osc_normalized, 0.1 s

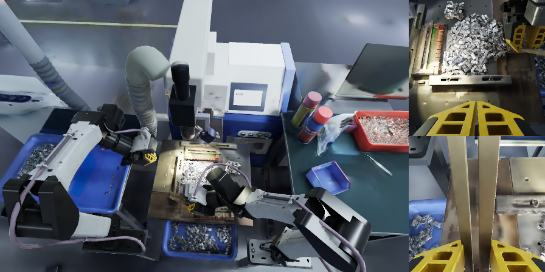R 131 28 99, -2 78 -63, 100 2 -1, 19. L 236 162 226, -1 -72 -70, -100 -1 2, 0. Camera -85 -30 872, 55 3 -84, 7 -100 1

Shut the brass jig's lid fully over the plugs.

[0.000, 0.000, 0.000, 0.000, 0.000, 0.000, 0.85, -0.072, -0.019, -0.045, -0.028, 0.004, -0.021, 1.00]
